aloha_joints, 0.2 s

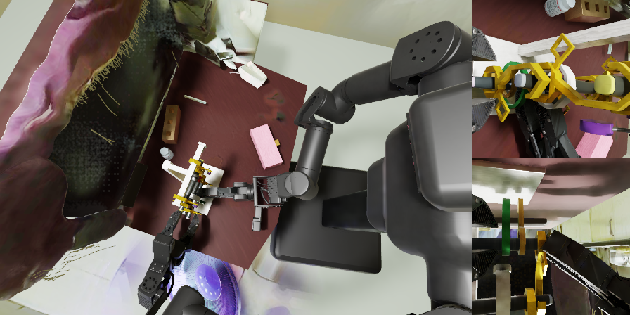R joints -26 -13 85 -92 39 69 -26, 478 58 71, 98 19 -6, 7 -2 100, 25. L joints -48 36 -50 -61 16 -5 -77, 503 131 73, -8 -79 -60, -99 11 -1, 43. Camera 348 126 859, 4 -25 -97, -99 -17 0
[-0.831, 0.631, -0.870, -1.062, 0.282, -0.081, -1.338, 0.40, -0.450, -0.225, 1.484, -1.601, 0.679, 1.199, -0.446, 0.23]

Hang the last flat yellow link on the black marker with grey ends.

[-0.833, 0.632, -0.868, -1.058, 0.284, -0.087, -1.344, 0.40, -0.449, -0.227, 1.491, -1.614, 0.681, 1.212, -0.436, 0.23]
